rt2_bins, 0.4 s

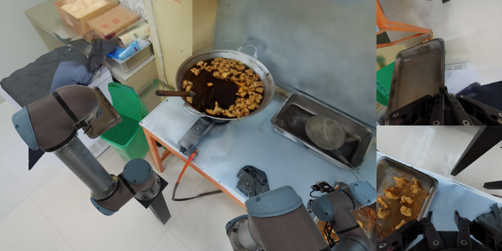R 389 -401 169, 0 -1 -100, -36 93 0, 52. L 11 885 133, 29 32 -90, -94 26 -21, 4. Camera -119 -67 1189, 42 34 -84, 63 -78 0

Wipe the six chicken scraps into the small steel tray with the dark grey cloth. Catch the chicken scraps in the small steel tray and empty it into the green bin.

0 128 128 128 128 128 128 102 158 43 145 77 103 132 254
